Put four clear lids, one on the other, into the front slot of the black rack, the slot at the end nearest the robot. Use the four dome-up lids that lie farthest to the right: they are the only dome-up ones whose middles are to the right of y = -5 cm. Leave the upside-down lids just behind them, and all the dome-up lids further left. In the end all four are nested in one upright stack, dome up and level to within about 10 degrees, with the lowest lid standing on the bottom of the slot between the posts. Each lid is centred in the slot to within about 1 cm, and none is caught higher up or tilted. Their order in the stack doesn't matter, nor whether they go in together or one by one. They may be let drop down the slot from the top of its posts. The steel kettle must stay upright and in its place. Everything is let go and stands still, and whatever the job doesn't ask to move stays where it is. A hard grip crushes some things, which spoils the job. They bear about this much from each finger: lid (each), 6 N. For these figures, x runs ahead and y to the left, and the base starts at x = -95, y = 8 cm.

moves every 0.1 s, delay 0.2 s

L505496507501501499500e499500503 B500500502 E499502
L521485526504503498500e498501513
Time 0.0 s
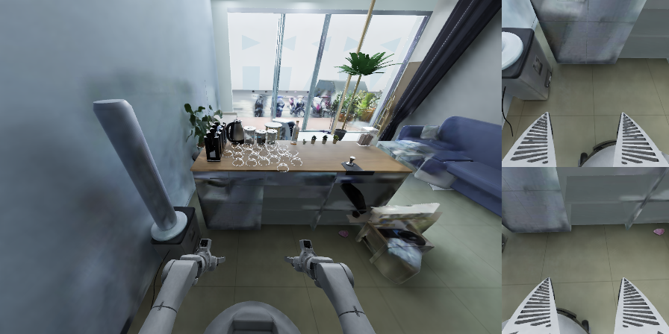C534 R565718344503587550600500494119e550611228 L448719346502587548600497500119e436611230 E500533

L543467551508507495500e495501526
L560449571512510493500e492500538
L576432582515513492500e490497549
L586418583517516492500e488493557
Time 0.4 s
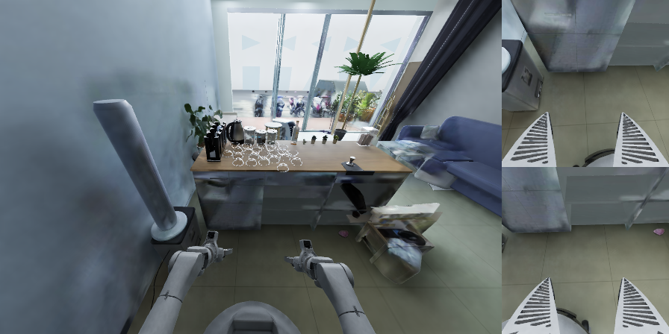C534 R565718344503587550600500494119e550611228 L462710359511584554599492493119e435611237 E500533

L592408576518518493500e487487564
L593405563517520494500e486480568
L588408547515521496500e486472570
L578416531512520498500e485465569
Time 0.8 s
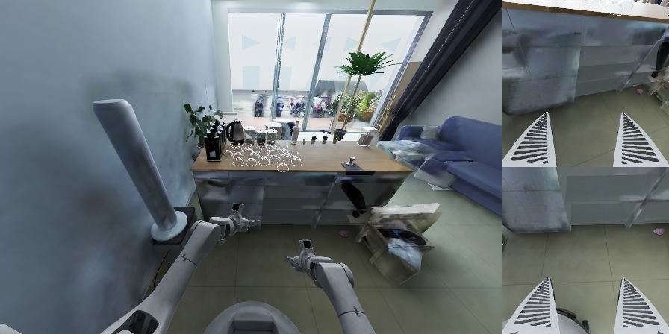C534 R565718344503587550600500494119e550611228 L503678386536568564593483466119e431607259 E500533

L564429518510519501500e485458565
L546444510508517503500e485453559
L528459505505514505500e485449552
L510473504503511507500e485447545
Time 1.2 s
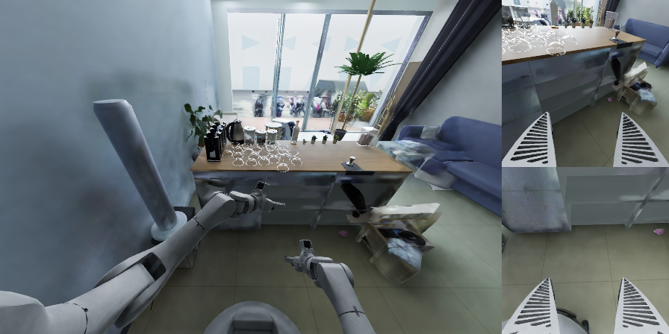C534 R565718344503587550600500494119e550611228 L537650391557558558577486438119e426593285 E500533

L493482507502507508500e485447537
L480488510501504509500e486449530
L473491512500502508500e487453523
L470492513499500507500e489459517
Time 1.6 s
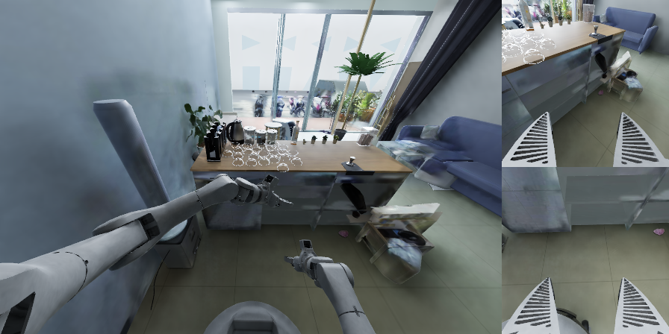C534 R565718344503587550600500494119e550611228 L543644388560563549567493426119e421574301 E500533

L470494514499498506500e490466511
L476495511499498504500e493475507
L485495509e495485504
L493496506e498493501
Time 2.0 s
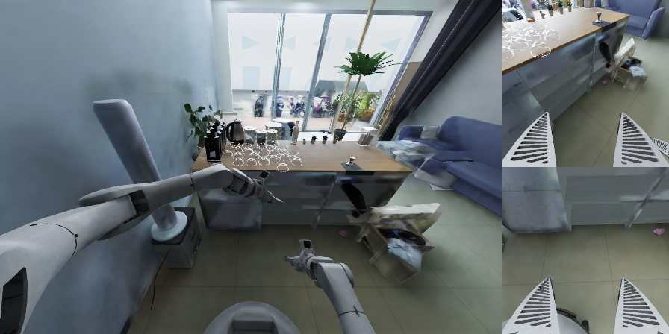C534 R565718344503587550600500494119e550611227 L532644390554570546567497426119e417560308 E500533

L498498502
hold
hold
hold
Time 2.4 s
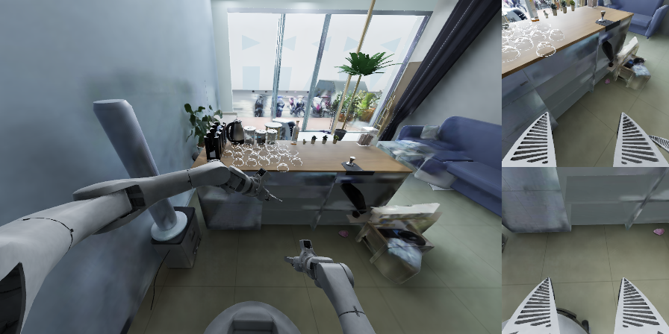C534 R565718344503587550600500494119e550611228 L529643392553571547568498427119e416556309 E500533

B505498500
B510496500
B514494499
B518493499
B519492499
B520492499
B520491499
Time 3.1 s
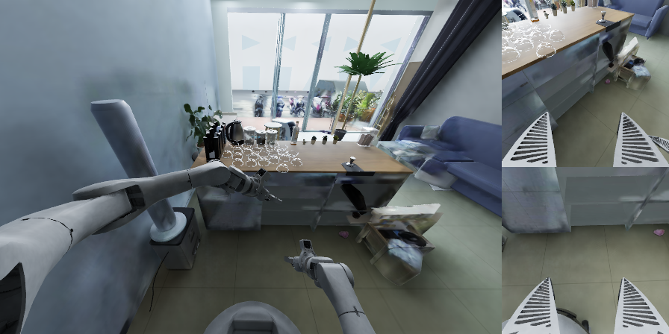C533 R560716348503587550600500495119e546608231 L524640395553571547568498427119e411554311 E500533

B520491499
B520491499
B520491499
B520491500
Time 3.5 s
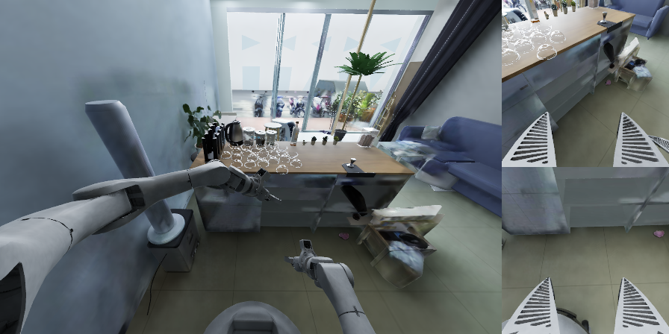C533 R567716347504587550600500493119e552608231 L532640396554571546567498426119e418554313 E500533

B520491500
B520491499
B520491499
B520492499
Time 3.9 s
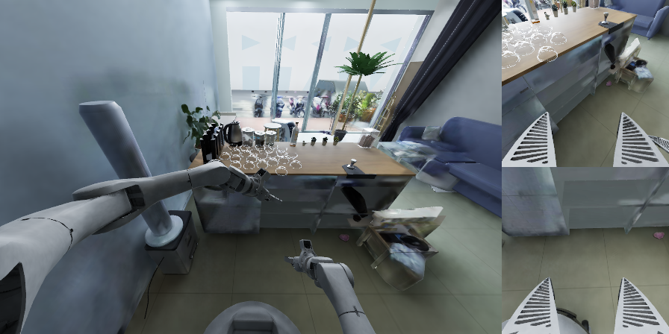C533 R566715349503587550600500494119e551607233 L531639397553571547568498426119e417553314 E500533

B520492499
B520492499
B520491499
B520491498
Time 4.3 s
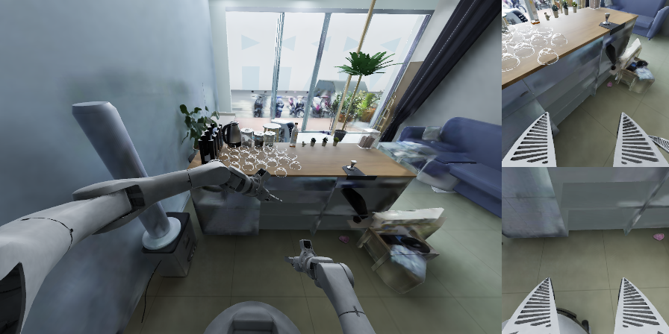C533 R570718345503587550600500495119e556610228 L534642393553571547568498427119e421555309 E500533

B520491498
B520491499
B520491499
B520491499
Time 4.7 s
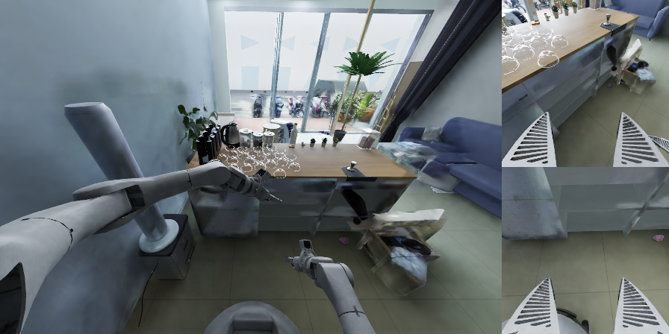C534 R566719343504587550600500493119e550611226 L530643391554571546567498426119e416557309 E500533

B520491499
B520491499
B520491498
B520491498
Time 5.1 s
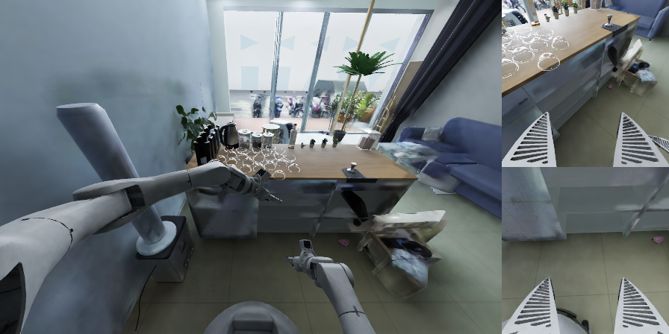C533 R567715347503587550600500495119e553608231 L532639395553571547568497427119e419553311 E500533

B520492499
B520492499
B520492499
B520491499
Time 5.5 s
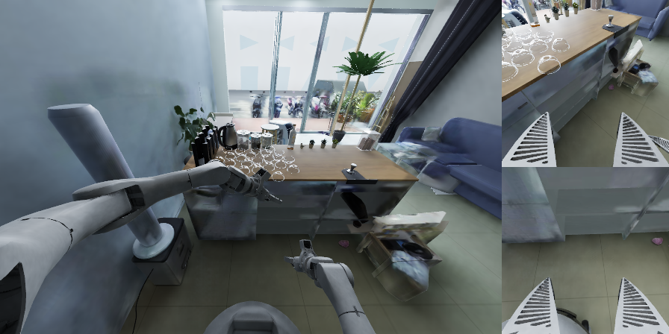C534 R564717349504587550600500493119e548609232 L529641397554571546567497426119e415555314 E500533

B520491499
B520491499
B521491499
B521491498
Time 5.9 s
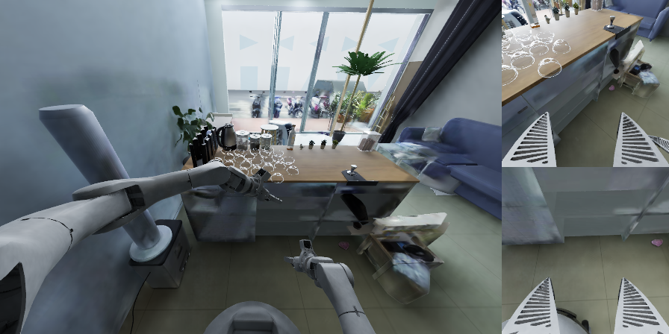C534 R565717347503587550600500494119e550610230 L530642394553571547568497426119e416555311 E500533

B521491498
B520491499
B520491499
B520491499
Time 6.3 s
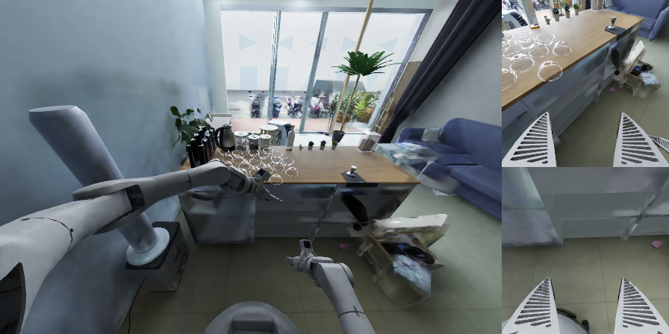C533 R567716347504587550600500493119e552608231 L532640395554571546567497426119e418554313 E500533

B520491499
B520492498
B520492499
B520492499
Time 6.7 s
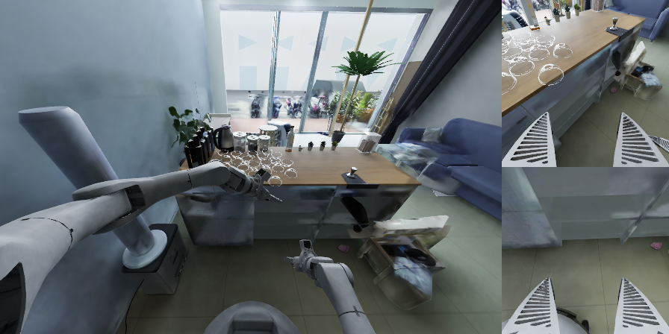C533 R567716348504587550600500493119e552609231 L532640396554571546567497426119e418554313 E500533

B520491499
B520491498
B520491498
B520491499
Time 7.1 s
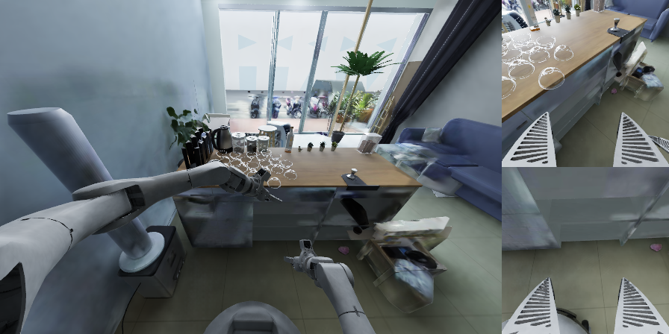C533 R567714347504587550600500493119e551606231 L532638395554571546567497426119e418552313 E500533

B520491499
B520491499
B520491499
B520491499
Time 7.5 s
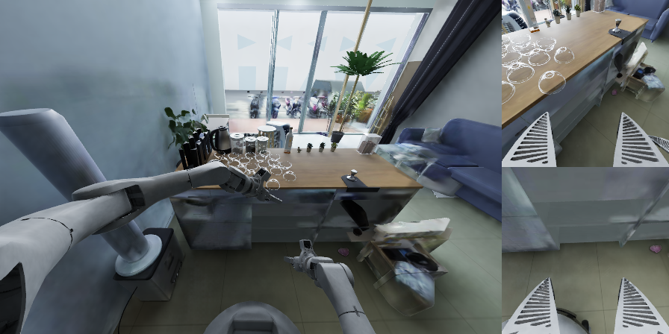C533 R566715347504587550600500493119e550607231 L531639396554571546567497426119e417553313 E500533

B520491499
B520492499
B520492499
B520492498
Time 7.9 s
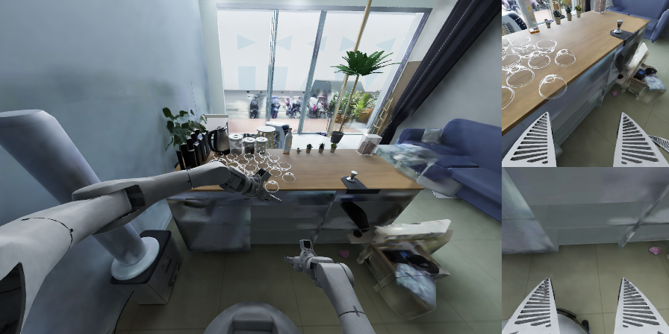C534 R568717346503587550600500493119e552610229 L532641394554571547567497426119e418555311 E500533

B520491499
B520491499
B520491499
B520491498
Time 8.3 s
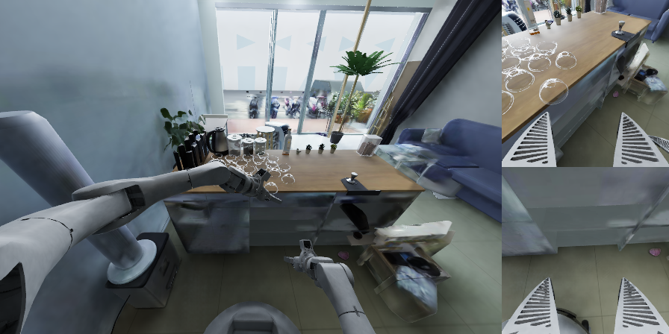C533 R567718346503587550600500495119e553610229 L531642394553571547568497427119e418556309 E500533

B520491498
B520491499
B520491499
B521491499
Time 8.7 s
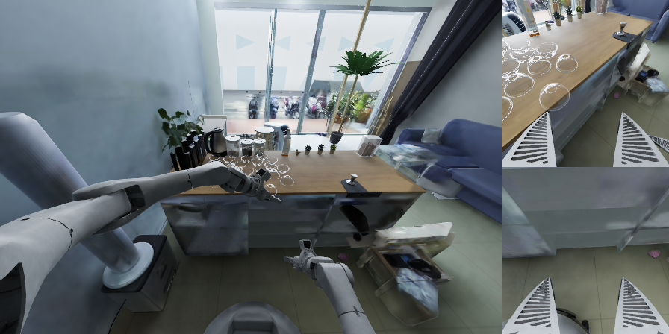C533 R567717346503587550600500494119e552609229 L531641393553571547568497426119e418555310 E500533

B521491499
B521492498
B520492498
B520492499
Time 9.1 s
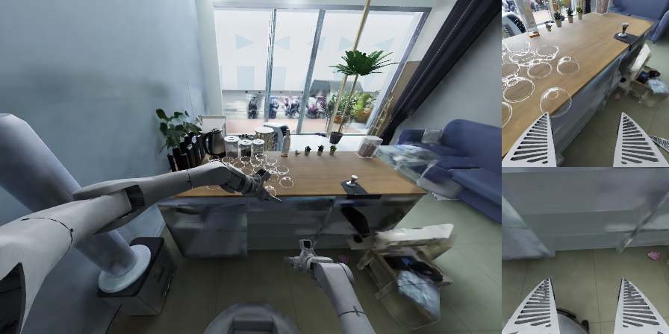C533 R567716348503587550600500495119e553608231 L531640395553571547569497427119e418554310 E500533

B520491499
B520491499
B520491499
B520491499
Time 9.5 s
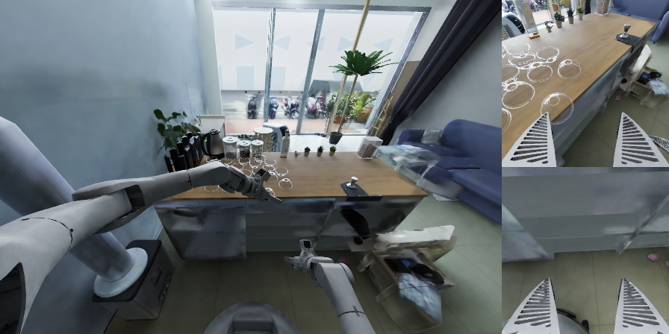C534 R567718345503587550600500495119e553610228 L531642392553571547568497427119e418556308 E500533

B520491498
B520491498
B520491499
B520491499
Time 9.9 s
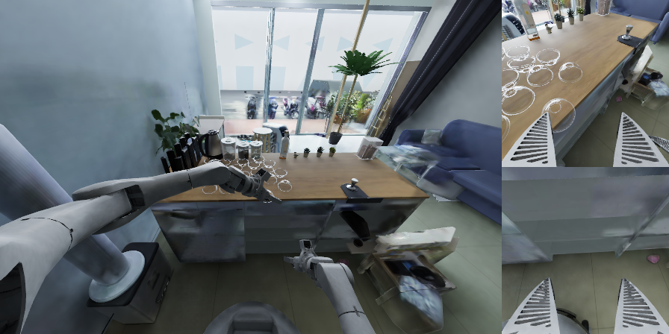C533 R565717345503587550600500493119e550609228 L530641393554571546567497426119e416554310 E500533

B520491499
B520492499
B520492499
B520492498
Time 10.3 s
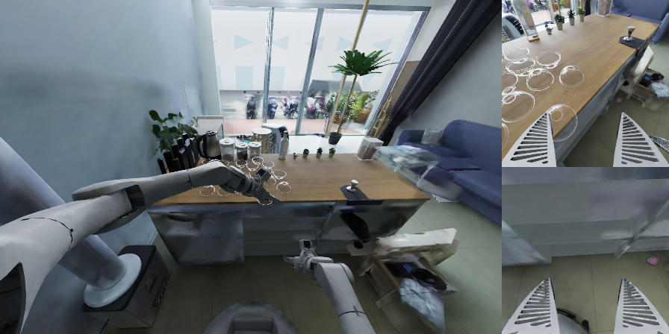C533 R566713348503587550600500494119e552605231 L531637396553571547568497427119e417551312 E500533

B520491498
B520491498
B520491499
B520491499
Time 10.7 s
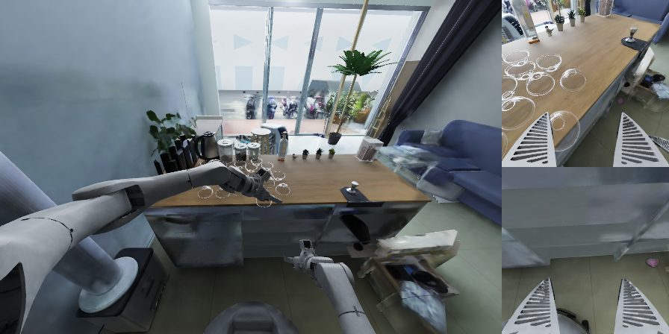C533 R567712344503587550600500493119e552604228 L532636392554571546567497426119e418550309 E500533

B520491499
B520491499
B521491499
B521491499
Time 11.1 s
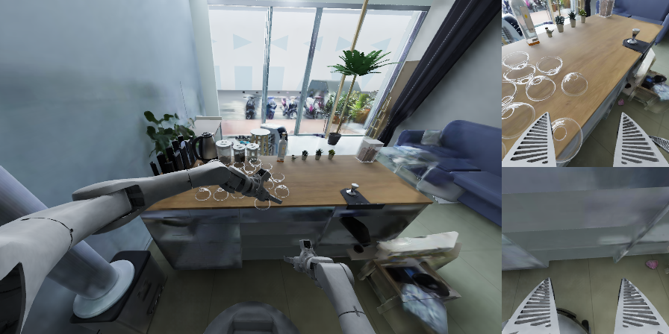C534 R565720344503587550600500494119e550612227 L530644392553571547568497426119e416558309 E500533

B521492499
B520492499
B520492498
B520491498
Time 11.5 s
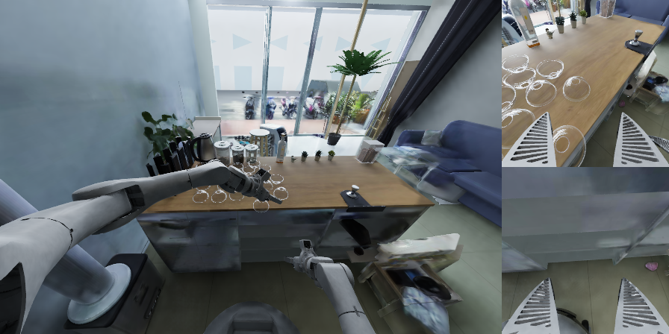C533 R566718348503587550600500494119e551610231 L531642396553571547568497427119e417556312 E500533

B520491499
B520491499
B520491499
B520491499
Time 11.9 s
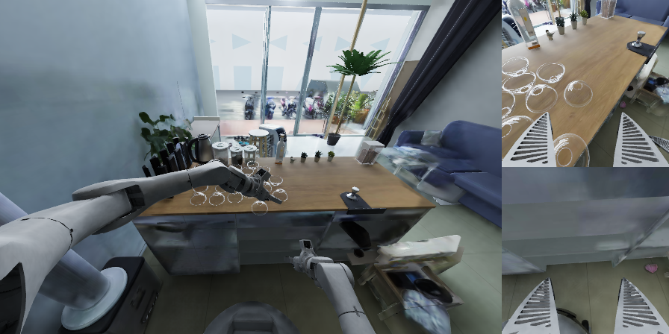C533 R565717347503587550600500494119e551609230 L530641395553571547568497427119e416555311 E500533

B520491499
B520491498
B520491498
B520492499
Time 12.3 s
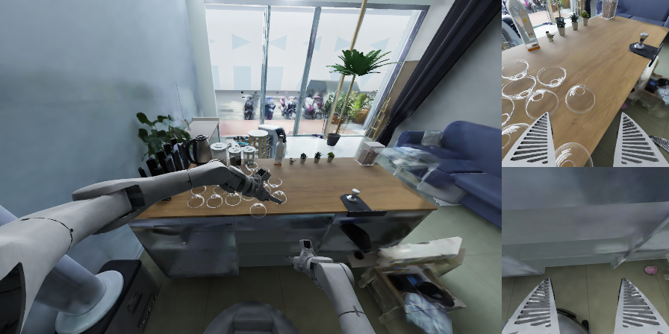C534 R566718346503587550600500494119e551610230 L531642394553571547567497426119e417555311 E500533

B520492499
B520492499
B520491499
B520491499
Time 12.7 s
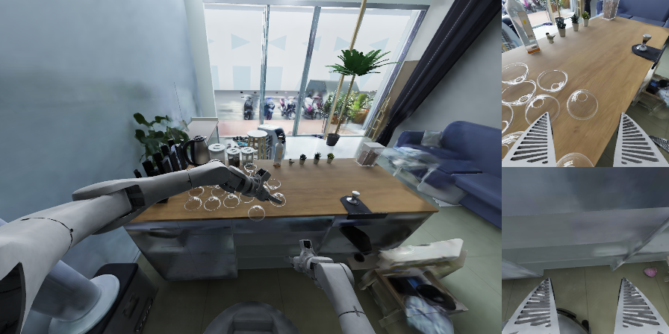C533 R566716348503587550600500494119e552608231 L531640395553571547568497427119e417554312 E500533

B516493499
B511495499
B507497499
hold
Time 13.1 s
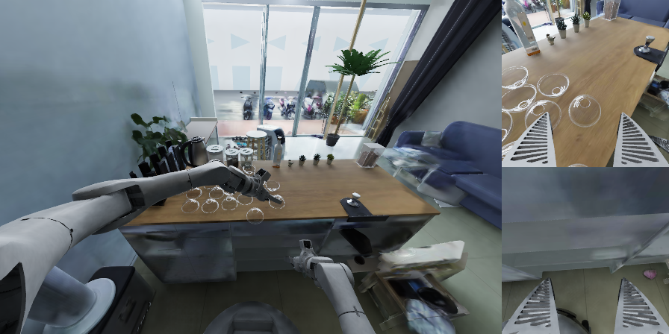C533 R566718345503587550600500494119e551611228 L530643393553571547568497427119e417556309 E500533

hold
hold
hold
hold
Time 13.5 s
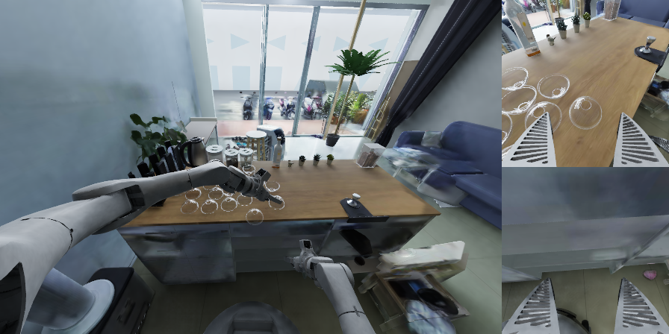C534 R570721345503587550600500494119e555613229 L535645393553571547568497427119e421559310 E500533

L500500500500500501478
L500500500500500501478
L500500500500500500492
hold
hold
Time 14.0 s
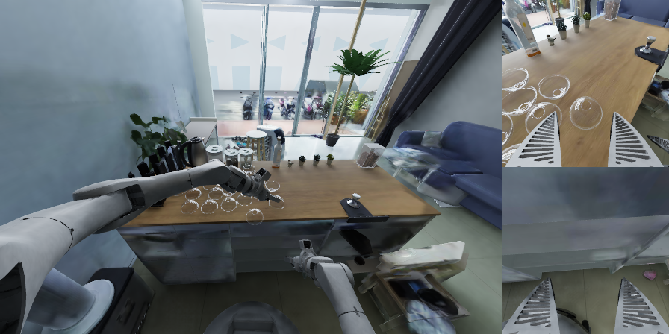C534 R570721345503587550600500494119e555613229 L535644393553571547568498426095e421558310 E500533

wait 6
L503505503e504502502
L509516510500498500500e515508505
L516530517499495500500e528515507
L522539519499494499500e538519508
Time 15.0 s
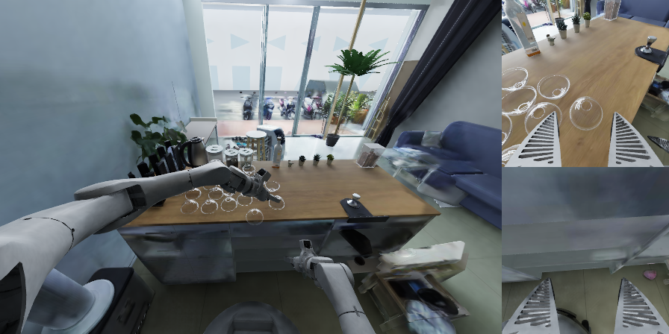C534 R570721345503587550600500494119e555613229 L535646395553571547568498427096e423559310 E500533

L523541515500495500500e540519506
L521535510500496501500e536516503
L516523504e525510501
L508511501e511504500
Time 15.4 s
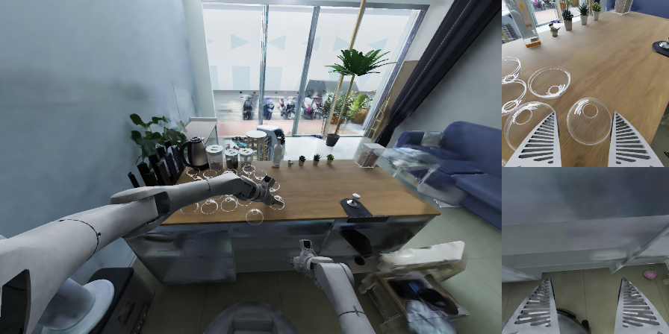C534 R570721345503587550600500494119e555613229 L542661402549571551574498432096e436565313 E500533

L502503500
hold
hold
hold
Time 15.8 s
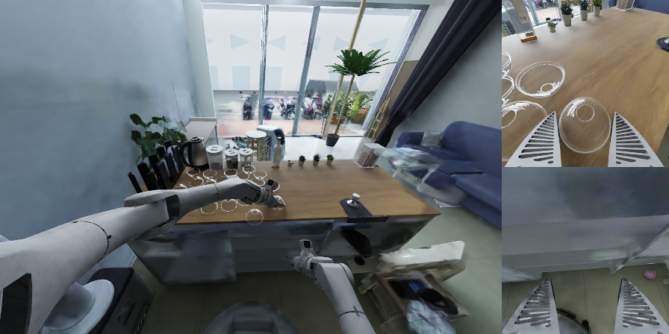C534 R570721345503587550600500494119e555613229 L545665402548571551574498433096e441568313 E500533

hold
L500500501501500500489
L500500501501500500489
L499500500500500500495
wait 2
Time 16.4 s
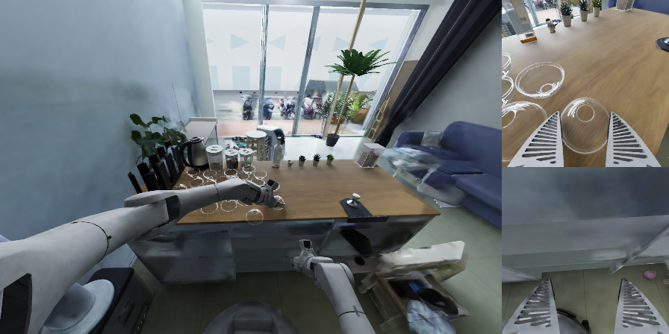C534 R570721345503587550600500494119e555613229 L546665402548571552574498433085e441568313 E500533

hold
L500501500
hold
hold
L500502500
L500502500
L500500500
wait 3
L500489500
L500478500
L498464502
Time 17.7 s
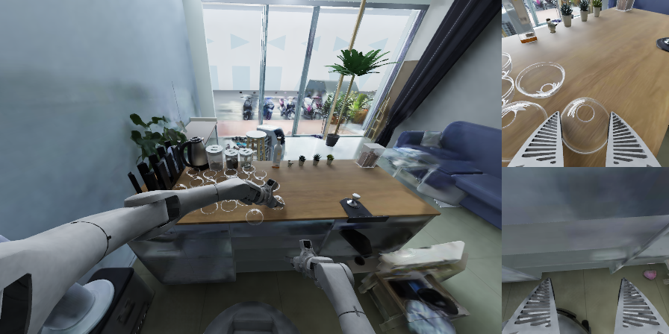C534 R570721345503587550600500494119e555613229 L545665402548571551574498433085e441568313 E500533

L495458502
L481455503
L468455503
L460455504
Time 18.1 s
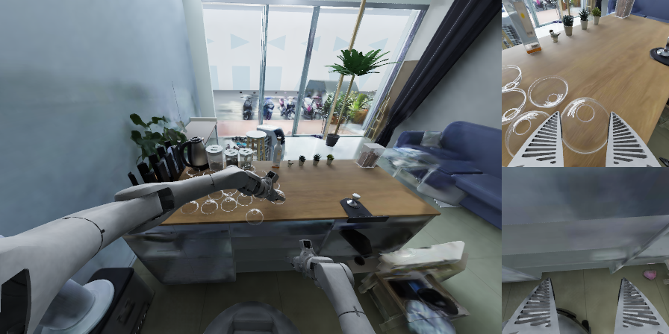C534 R570721345503587550600500494119e555613229 L544651402549571551574497433085e435563313 E500533

L459455504
L460455504
L460455504
L476473503
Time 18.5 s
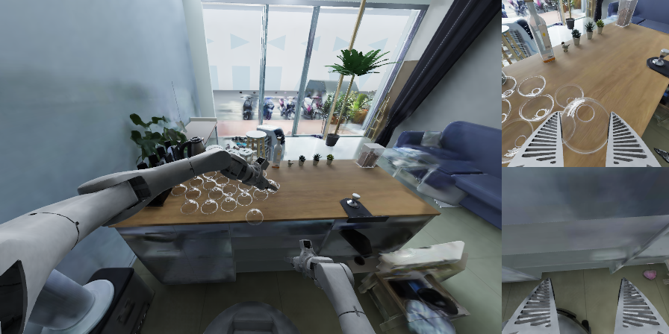C534 R570721345503587550600500494119e555613229 L530633403549571551574497433085e422555312 E500533

L490491503
hold
hold
hold
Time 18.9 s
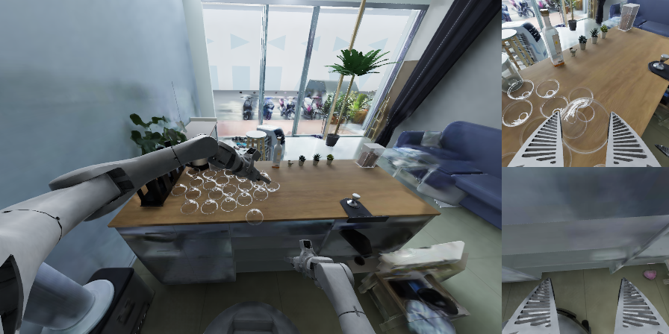C534 R570721345503587550600500494119e555613229 L522624404548571552574498433085e415549309 E500533

hold
L485498508500498500500e495499497
L439495531500491500500e482497488
L374492555499481501500e466494475
L404498537499485501500e476496481
L373496530498482502500e471493474
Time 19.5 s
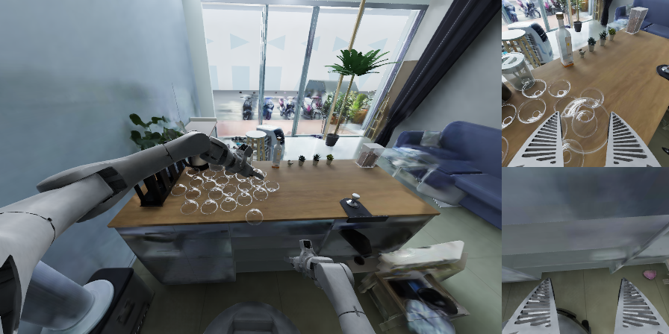C534 R570721345503587550600500494119e555613229 L506620413545570556579498439085e411548306 E500533

L309480529499474501500e459485458
L353489517499479502500e471488468
L349486494498479502500e474486465
L399486493499487500500e483490476
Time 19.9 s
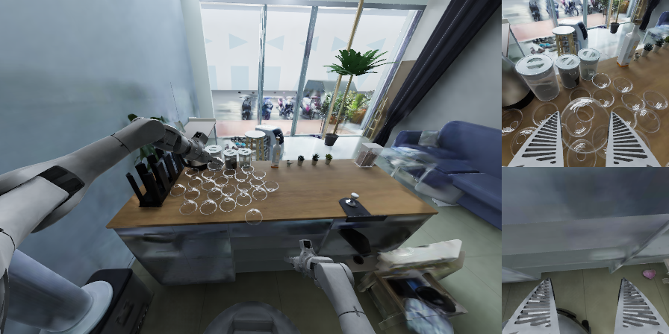C533 R565717344503587550600500494119e550609227 L443611426526571565593498464085e393541293 E500533

L360476480499481501500e480484466
L342462462500478500500e479479458
L387474470500483501500e486485470
L421482468499488500500e492488477
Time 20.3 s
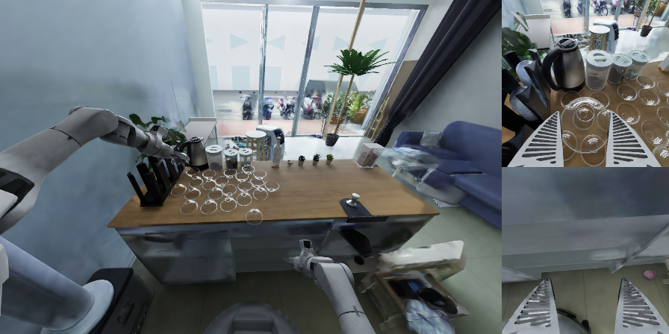C533 R566717344503587550600500493119e550609227 L392600422511571570599498487085e385535282 E500533

L439481474500491500500e494490482
L460489484500494501500e496494489
L490501495
L497502499
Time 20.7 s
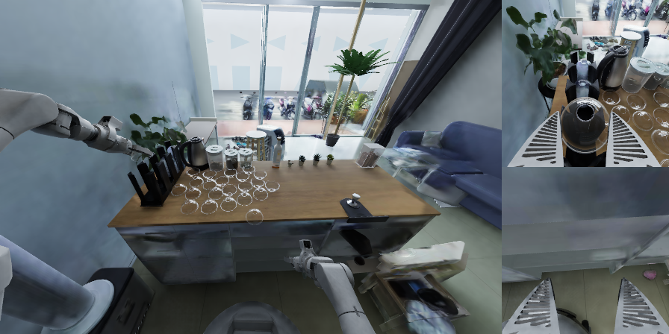C534 R570721345503587550600500494119e555613229 L364593413499571571600498504085e386533273 E500533

L498501499
L498501499
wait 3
L499513500e499505497
L499537497e498512493
L501545495e498513492
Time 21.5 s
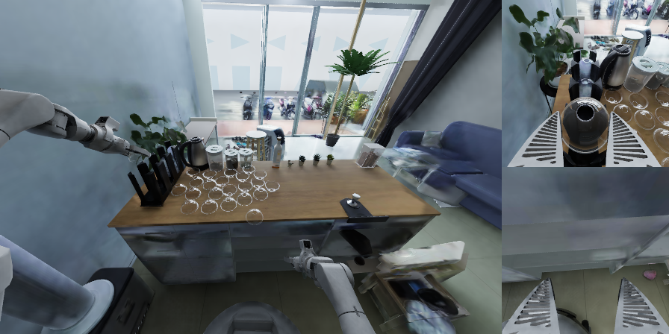C534 R570721345503587550600500494119e555613229 L363594412498571571600498505085e385533272 E500533

L499530494e499507495
L500509498
hold
hold
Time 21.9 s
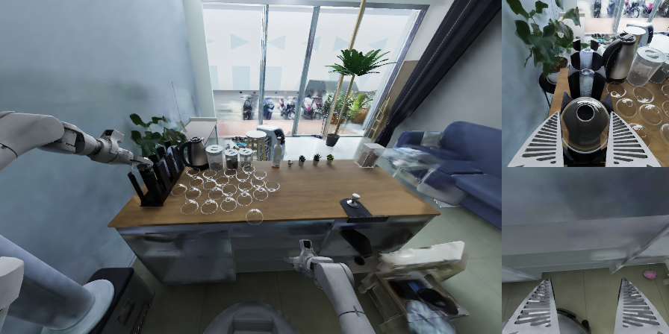C534 R570721345503587550600500494119e555613229 L362606410498571570600498505085e385537270 E500533

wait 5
L500510501e500504500
L500528501e500510500
L500536499e501512500
L500523498e500507500
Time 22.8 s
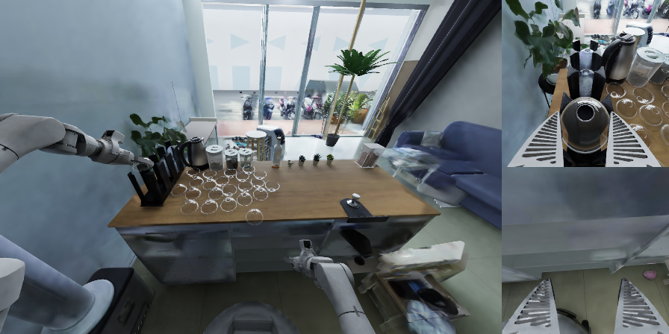C534 R570721345503587550600500494119e555613229 L363608411498570571600498505085e385537270 E500533

L500509499
L500502500
hold
hold
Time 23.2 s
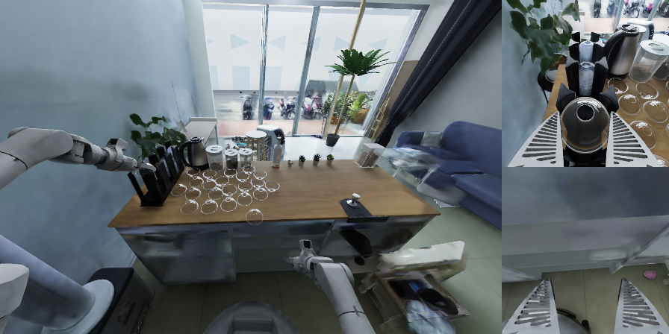C533 R565717344503587550600500494119e550609227 L358612410498571571600498505085e380537270 E500533

hold
L500501500500500500535
L500501500500500500535
L500501500500500500519
hold
